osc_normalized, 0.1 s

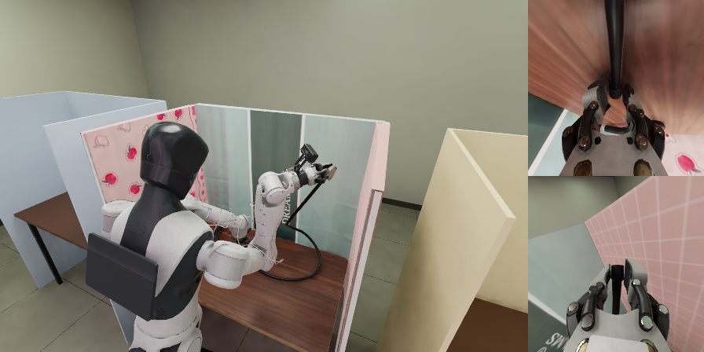R 422 -457 684, 65 -73 22, -66 -68 -31, 23. L 494 10 15, 16 5 -99, -88 46 -12, 23. Camera -482 -602 1079, 81 39 -44, 43 -90 0

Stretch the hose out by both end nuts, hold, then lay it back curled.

[-0.037, -0.022, 0.161, -0.017, -0.036, 0.015, 1.00, 0.022, 0.052, 0.011, -0.021, 0.003, -0.003, 1.00]
